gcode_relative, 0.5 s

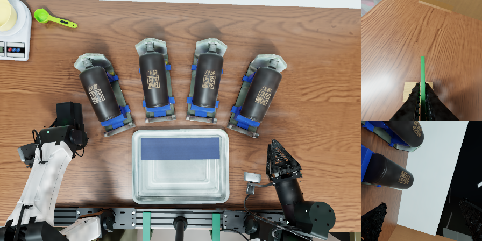R 267 -241 219, 94 26 -23, 16 25 95, 89. L 234 420 104, -20 76 -62, 94 33 10, 4. Camera 301 6 851, 4 0 -100, 3 -100 0

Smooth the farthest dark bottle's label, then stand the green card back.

T1 G91 G1 X0.0 Y0.0 Z0.0 A0.0 B0.0 C0.0 S89.3
T2 G91 G1 X0.5 Y0.3 Z-0.5 A0.0 B0.0 C0.0 S0.0
